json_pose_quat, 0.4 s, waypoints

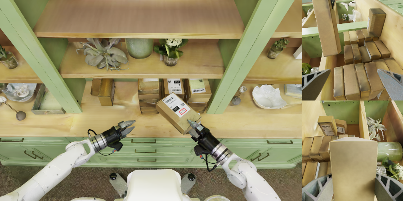R 394 -176 265, 77 64 -3, 4 0 100, 48. L 423 103 201, 53 -84 -9, 6 14 -99, 75. Camera -3 3 1085, 54 0 -84, -1 -100 -1
{"right": {"position": [0.394, -0.176, 0.265], "rotation": [0.285, 0.312, 0.646, 0.636], "gripper": 0.048}, "left": {"position": [0.423, 0.103, 0.201], "rotation": [0.228, -0.161, 0.721, -0.634], "gripper": 0.075}}

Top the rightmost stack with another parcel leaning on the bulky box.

{"right": {"position": [0.419, -0.212, 0.286], "rotation": [0.364, 0.386, 0.603, 0.596], "gripper": 0.003}, "left": {"position": [0.451, 0.164, 0.203], "rotation": [0.362, -0.174, 0.761, -0.510], "gripper": 0.076}}
